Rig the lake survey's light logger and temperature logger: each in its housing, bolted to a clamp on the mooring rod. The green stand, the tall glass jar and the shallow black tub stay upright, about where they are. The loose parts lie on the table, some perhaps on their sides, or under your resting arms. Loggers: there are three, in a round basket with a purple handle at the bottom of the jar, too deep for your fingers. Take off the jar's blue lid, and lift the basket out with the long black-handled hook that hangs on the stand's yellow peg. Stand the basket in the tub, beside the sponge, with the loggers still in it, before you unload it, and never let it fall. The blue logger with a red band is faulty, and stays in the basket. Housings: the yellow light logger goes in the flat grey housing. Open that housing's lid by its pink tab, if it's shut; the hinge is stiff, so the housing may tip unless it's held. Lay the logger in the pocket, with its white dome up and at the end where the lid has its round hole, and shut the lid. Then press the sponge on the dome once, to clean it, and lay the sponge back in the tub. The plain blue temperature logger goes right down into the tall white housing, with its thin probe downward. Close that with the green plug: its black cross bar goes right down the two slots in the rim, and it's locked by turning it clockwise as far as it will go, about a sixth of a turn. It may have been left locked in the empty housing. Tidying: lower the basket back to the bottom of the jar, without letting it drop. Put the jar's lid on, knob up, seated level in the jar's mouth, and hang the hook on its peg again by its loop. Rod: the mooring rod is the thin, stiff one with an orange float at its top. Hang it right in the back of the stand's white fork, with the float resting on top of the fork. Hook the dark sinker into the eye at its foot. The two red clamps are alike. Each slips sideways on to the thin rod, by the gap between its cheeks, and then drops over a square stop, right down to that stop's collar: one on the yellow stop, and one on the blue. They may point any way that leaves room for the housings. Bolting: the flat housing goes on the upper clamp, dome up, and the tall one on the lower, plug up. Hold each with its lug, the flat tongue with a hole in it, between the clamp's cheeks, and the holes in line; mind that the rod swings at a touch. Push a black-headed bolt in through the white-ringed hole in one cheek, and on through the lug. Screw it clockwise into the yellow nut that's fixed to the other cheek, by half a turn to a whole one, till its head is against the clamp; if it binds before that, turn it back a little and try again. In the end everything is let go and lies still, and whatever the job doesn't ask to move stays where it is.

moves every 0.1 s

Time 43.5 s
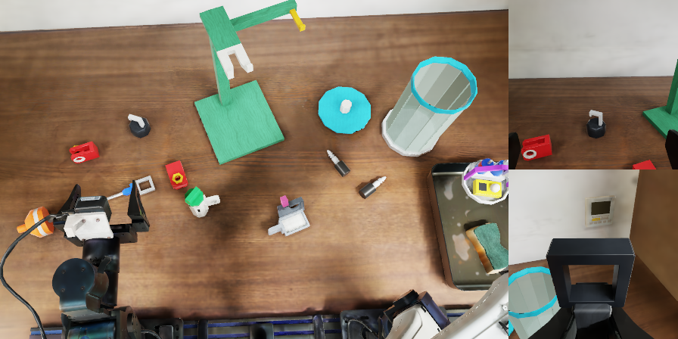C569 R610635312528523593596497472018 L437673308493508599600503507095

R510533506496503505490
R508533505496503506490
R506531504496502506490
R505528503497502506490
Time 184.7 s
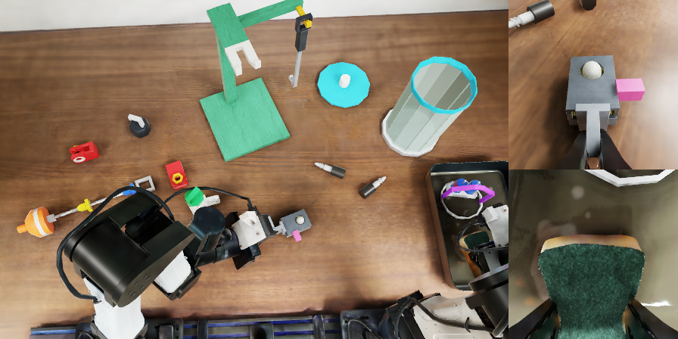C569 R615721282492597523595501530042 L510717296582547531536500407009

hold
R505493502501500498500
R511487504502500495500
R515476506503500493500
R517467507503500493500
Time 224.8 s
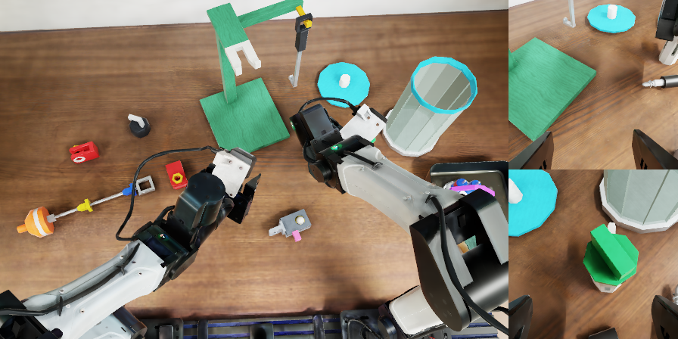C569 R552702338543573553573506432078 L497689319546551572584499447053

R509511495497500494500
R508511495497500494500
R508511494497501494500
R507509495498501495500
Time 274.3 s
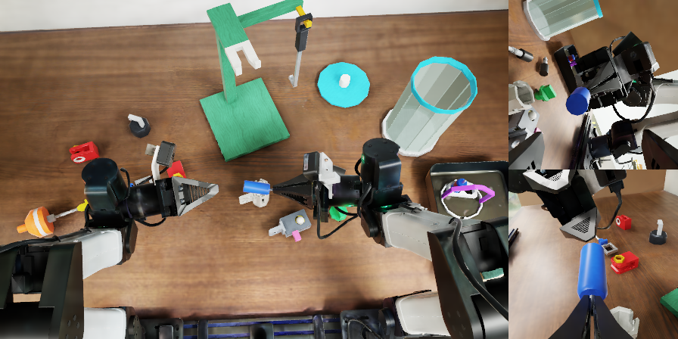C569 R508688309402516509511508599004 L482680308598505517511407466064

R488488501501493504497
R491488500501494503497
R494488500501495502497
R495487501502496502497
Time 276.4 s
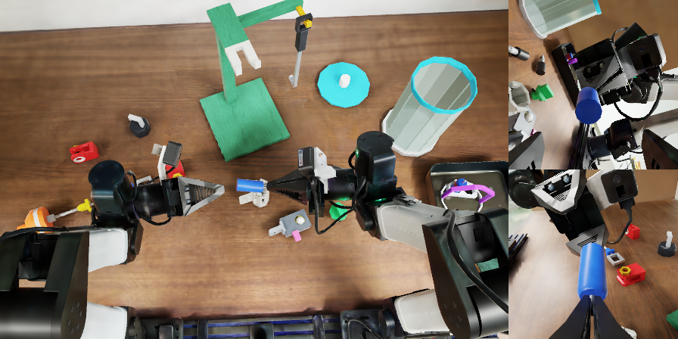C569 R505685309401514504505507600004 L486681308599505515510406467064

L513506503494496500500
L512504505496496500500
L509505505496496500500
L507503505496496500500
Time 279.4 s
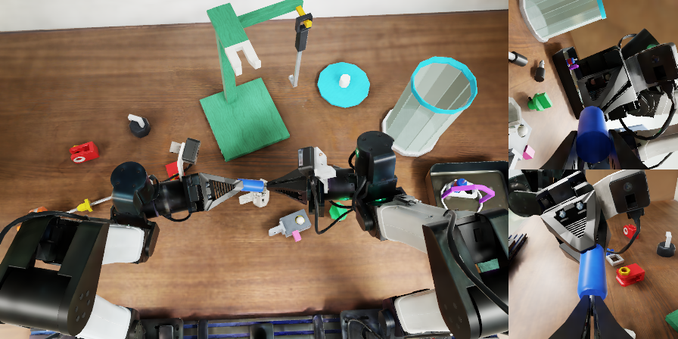C569 R505685309401514504505506600006 L493681310598505518511406469021

R500500499499500500520
R500501499499500500514
L500502499
L500502499
L500502499
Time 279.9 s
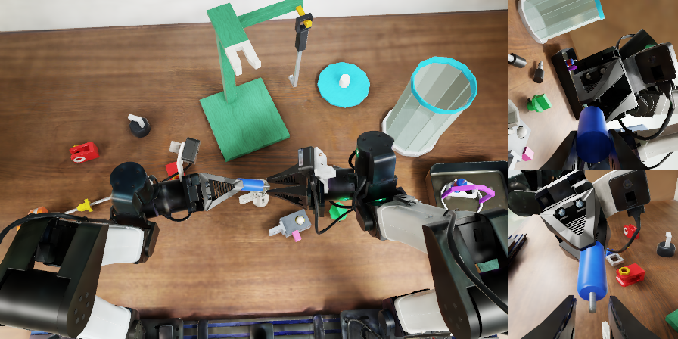C569 R505685309401514504505507600023 L493681310598505518511406468021

L500502499
L500502499
L500502499
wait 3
R504498502501501500500
R507494504503502500500
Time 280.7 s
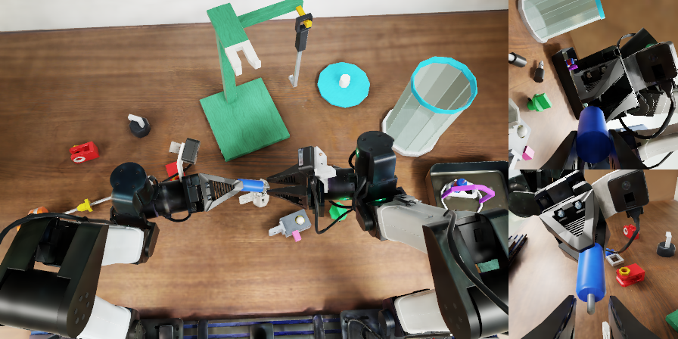C569 R505685309401514504505507600023 L493681310598505518511406468021

R518489505508502501500
R527485507513501502500
R534483510520500501500 L500497500501500500490
R535480513528498501500 L500494500504500500490
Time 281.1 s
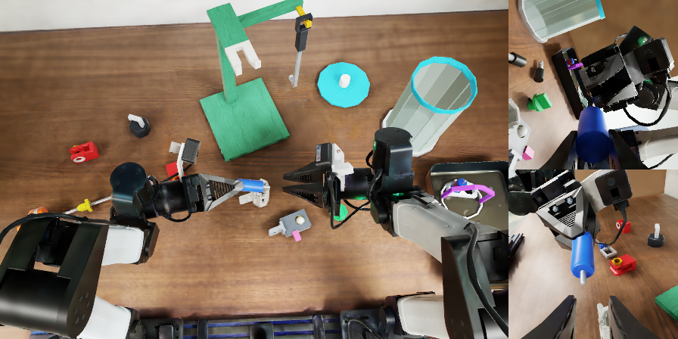C569 R514684311402515508510510599023 L493681310598505518511406468021

R532487503523500499500 L502486503512498503490
R528497490515502498500 L504478505519496505490
R526497490508507495500 L506474509526494509490
R526491501506511492500 L506476513529493512490
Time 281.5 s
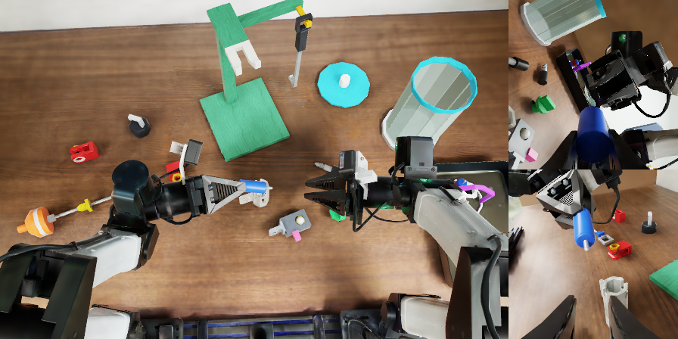C569 R524684307403519514516511598023 L495679309597511521518410460021

R527488507503515488500 L506482516529494517490
R528491509499517486500 L505487517528495521490
R530493509496519485500 L504489515526499523490
R532494509494521485500 L503488515526501523490
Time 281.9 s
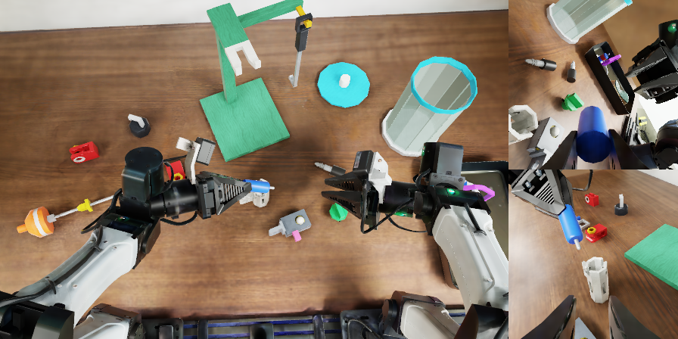C569 R532682307410533529534510593023 L497681309592530524538422450021

R531495509493522485500 L503487515525504522490
R528495509493522485500 L504487514523506522490
R520497508494516489500 L504485514523509521490
R513498507495511494500 L504481515524510519490
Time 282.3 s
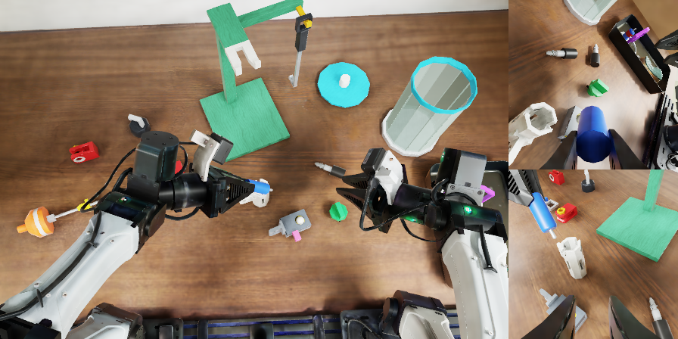C569 R538681308422546542552508585023 L498681309584549521550440438021

R509499506496506498500 L504481515524512518490
R506498505498504499500 L505485514522513519490
R505496504 L505488514519515519490
R504495504 L505489514518516518490
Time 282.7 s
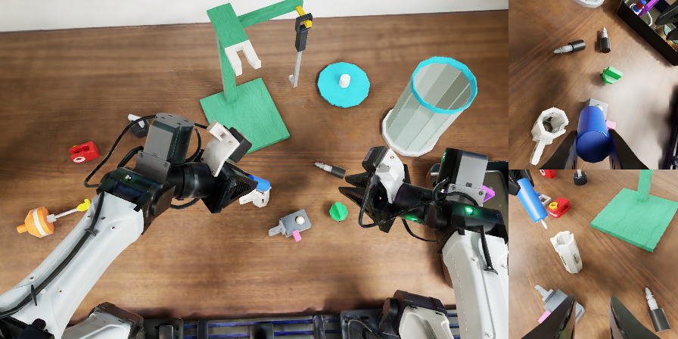C569 R540681309425549544555510583023 L499678310576563517550461423021

R503495503 L505489514518517517490
R501496502 L505490513517517516490
L505491513516518516490
L504491513515519516490
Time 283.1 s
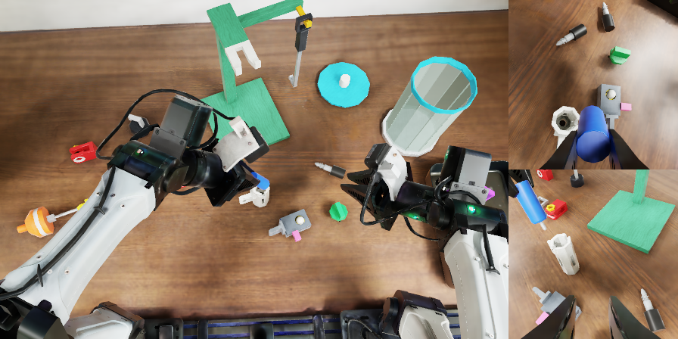C569 R540680309425549545556509583023 L500677311565575511540479411021

L505492512514520515490
L505492512513521514490
L505494512512521514490
L505495512512522513490
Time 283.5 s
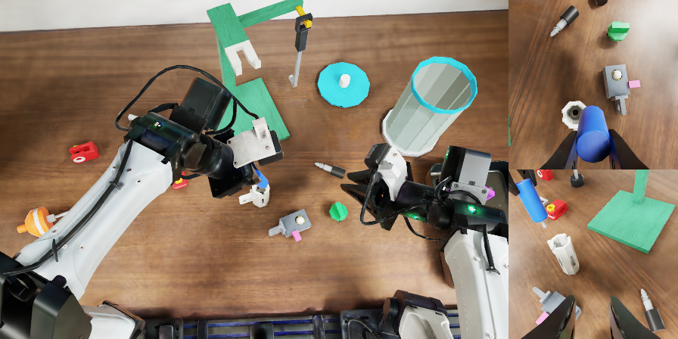C569 R540680309425549545556509583023 L501677312553584504522491403021

L505496511511522513490
L505497511510523513490
L505497511508523512490
L505499511508523511490
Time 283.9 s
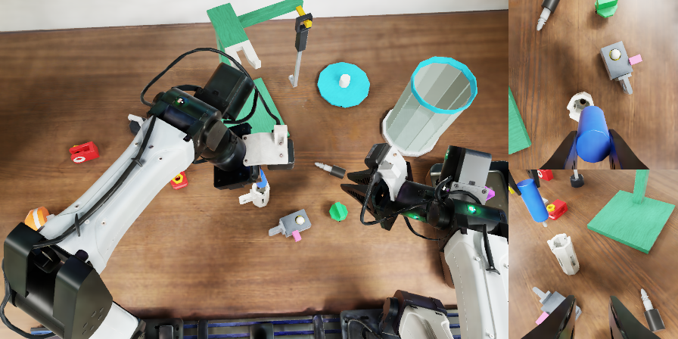C569 R540680309425549545556509583023 L502677312540592497499498400021

L505500510507524511490
L505501509506524511490
L505501510506523510490
L504502510505522508490
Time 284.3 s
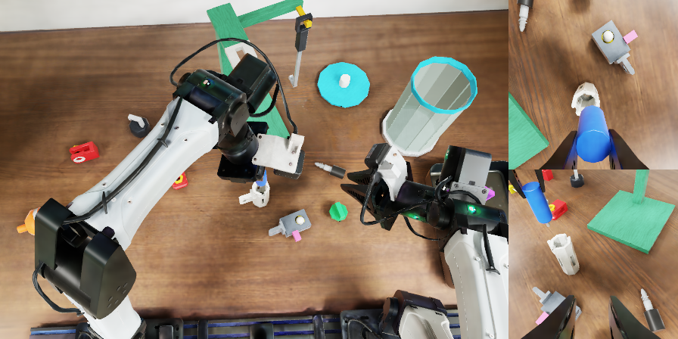C569 R540680309425549545556509583023 L502678313527596492474500403021

L504506509504515505490
L503508508503509502490
L503509505501504500490
L502510504
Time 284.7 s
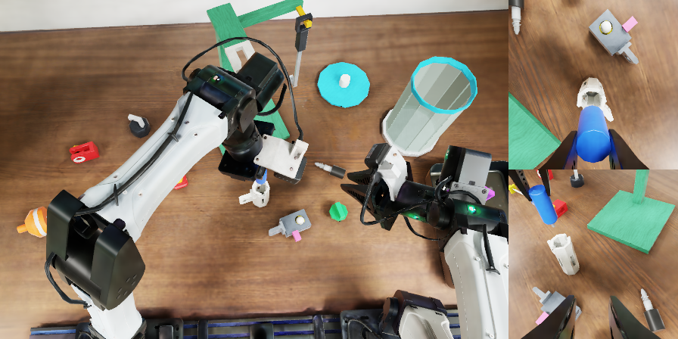C569 R540680309425549545556509583023 L503679314524597493464502407021

L502513502
L501514500
L501514500
L501511500
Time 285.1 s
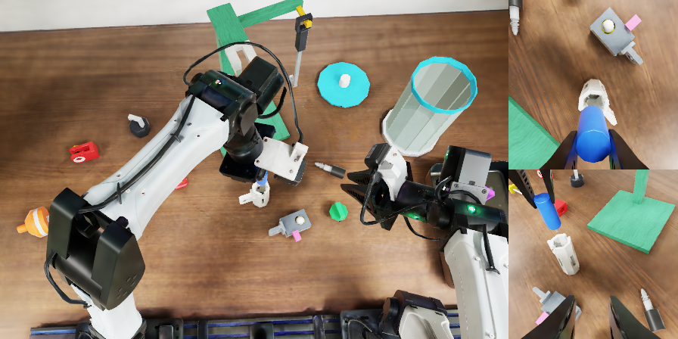C569 R540680309425549545556509583023 L503682314524597493464502407021

L500508500
L501506501
L501506501
L501505501
L501506501
L501505501
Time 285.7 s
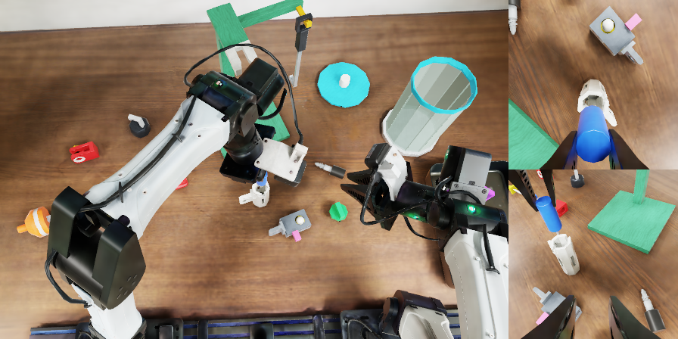C569 R540680309425549545556510583023 L503683315523597492463502407021

L500504500
hold
hold
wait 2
L501501500
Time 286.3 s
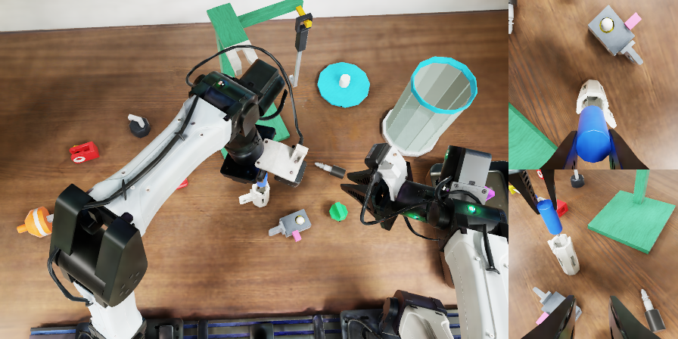C569 R540680309425549545556510583023 L503684314523597492463501407021

L501502500
L500502500
hold
hold
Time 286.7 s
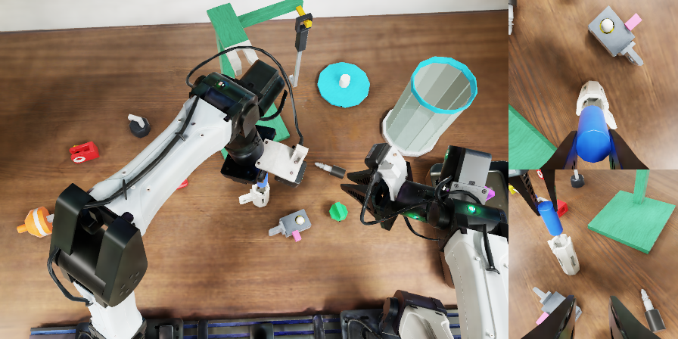C569 R540680309425549545556510583023 L503685314523597491463501407021

hold
L499504499
L498507498499499501490
L497505498
L498504500
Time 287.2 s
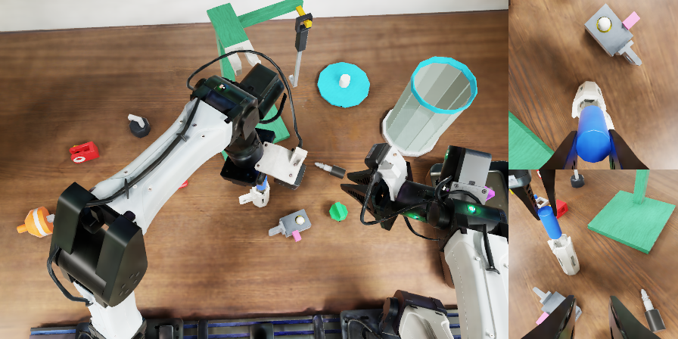C569 R540680309425549545556510583023 L503687314523597490463499407021

L498506502
L497506501
L497506502
L498507504501499500490
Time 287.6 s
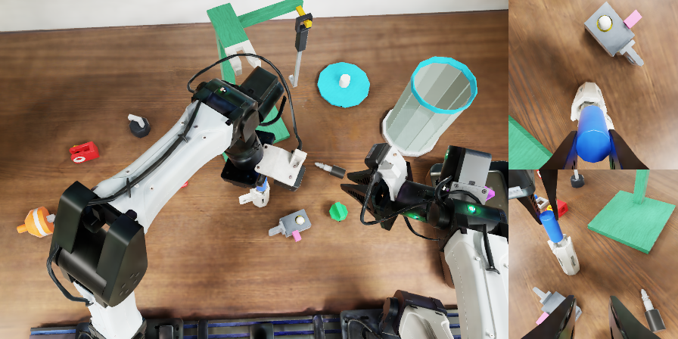C569 R540680309425549545556510583023 L503689314523597491463500407021

L498506504
L497504502
L497501502
L497500503
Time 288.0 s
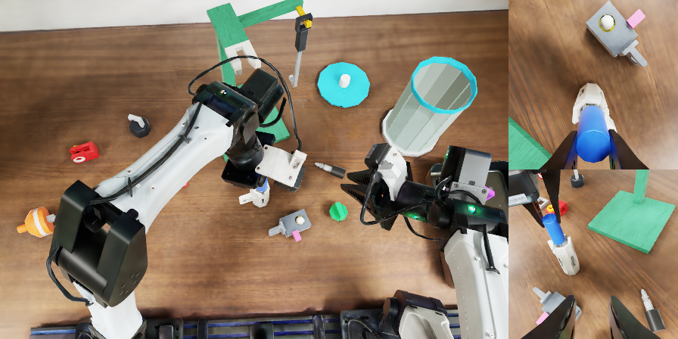C569 R540680309425549545556510583023 L503690314523597491463500407021

L497500503
L497500503
L498500502
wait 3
L499501500
L499503500
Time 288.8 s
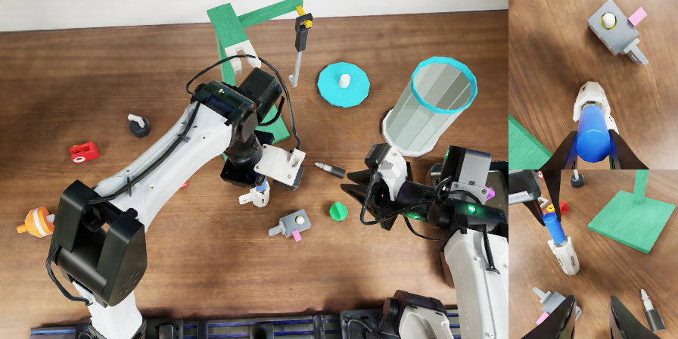C569 R540680309425549545556510583023 L503690315524597491464500407021

L499504500
L499505499
L500505499
L500505500
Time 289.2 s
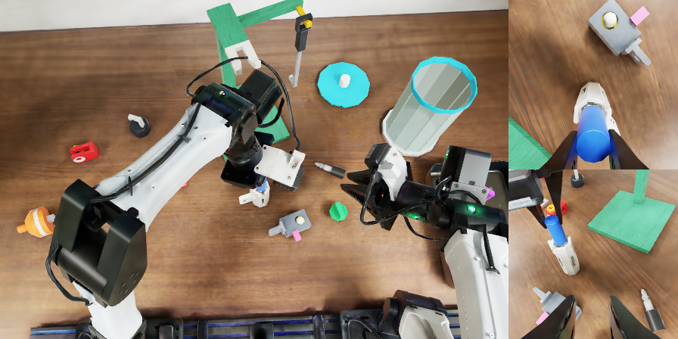C569 R540680309425549545556510583023 L503691315524597492464501407021

L500504500
L499503499
L499502499
hold
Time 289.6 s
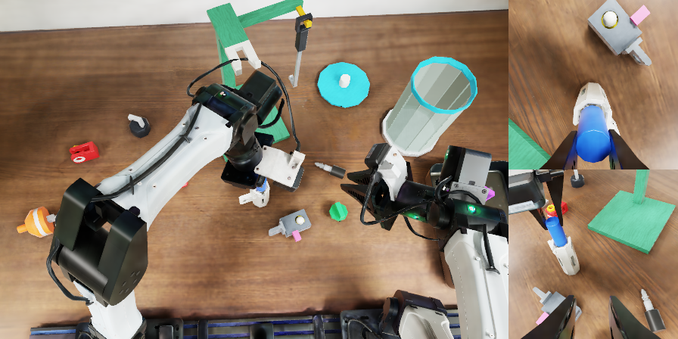C569 R540680309425549545556510583023 L503692315523597491464500407021

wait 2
L499504499
L499508498499500501490
L499510498
L500510499
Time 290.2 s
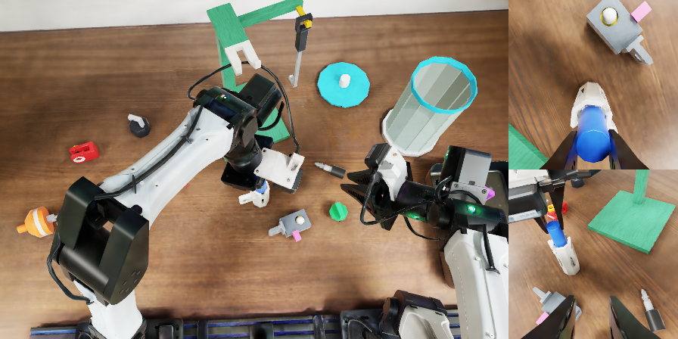C569 R540680309425549545556510583023 L502694314523597491464500407021

L500511499499499501490
L500510499
L500508499
L501507500
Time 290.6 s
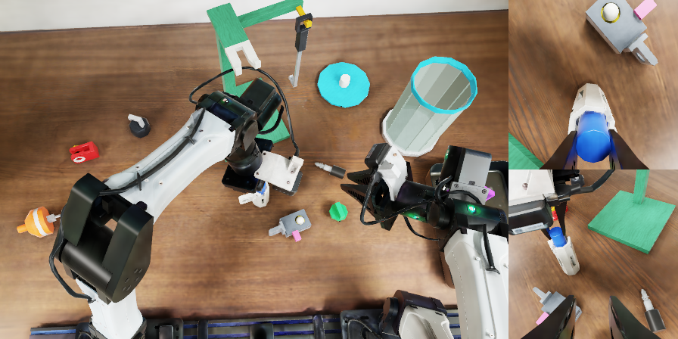C569 R540680309425549545556510583023 L502697314523597491465499406021

L501508501
L501507501
L501505500
L501502500
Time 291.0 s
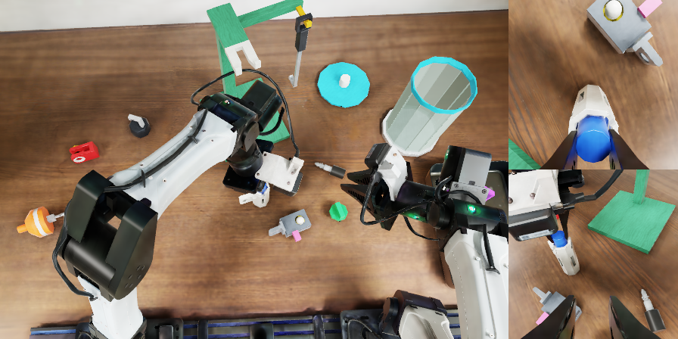C569 R540680309425549545556510583023 L503699315522597491465499406021

hold
hold
L501500499500500500528
L501500499500500500528
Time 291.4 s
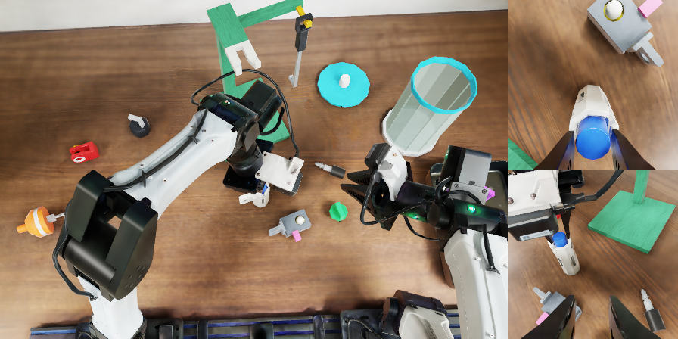C569 R540680309425549545556510583023 L503699315522597491465499406036

L500500500500500500521
hold
hold
hold
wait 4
